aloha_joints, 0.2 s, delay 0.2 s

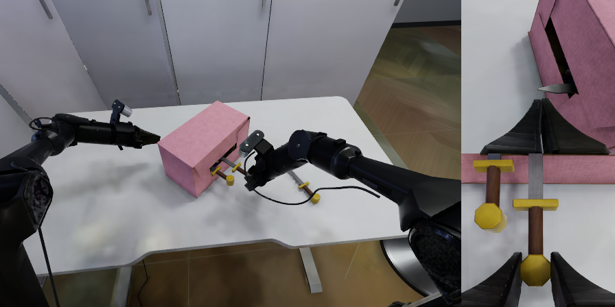R joints 20 95 -63 27 37 -46, 356 -93 82, 34 38 -86, 73 -68 -1, 22. L joints 9 123 -93 -67 66 84, 494 180 105, 34 -77 -55, -78 -55 29, 0. Camera -15 -10 607, 65 -5 -76, -7 -100 0
[0.156, 2.140, -1.626, -1.172, 1.155, 1.467, 0.00, 0.342, 1.662, -1.096, 0.477, 0.640, -0.795, 0.22]

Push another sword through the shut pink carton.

[0.156, 2.140, -1.626, -1.172, 1.155, 1.467, 0.00, 0.343, 1.666, -1.090, 0.479, 0.621, -0.806, 0.00]
